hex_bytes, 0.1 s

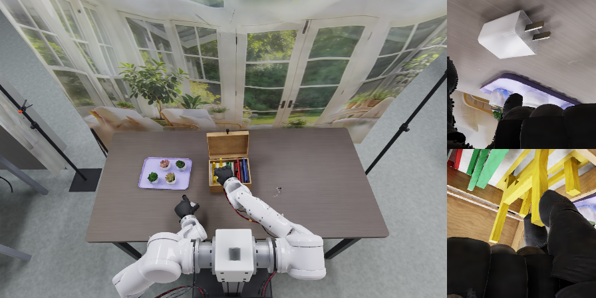R -47 1215 664, -54 82 19, 3 24 -97, 6, tips 19 -132 189, 17 -154 185, -2 -123 118, 10 -123 107, 24 -120 99. L -210 1307 543, 34 71 62, -87 0 49, 57, tips -38 105 201, -32 175 200, -28 122 116, -12 121 111, 6 120 103. Camera 1365, -2 82 57, 100 2 0

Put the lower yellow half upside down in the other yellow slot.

8117FA8187C3807822FFF800800800800800800800800800800800800800800800800800800800800800583800800800800800800800800800800800800800800800
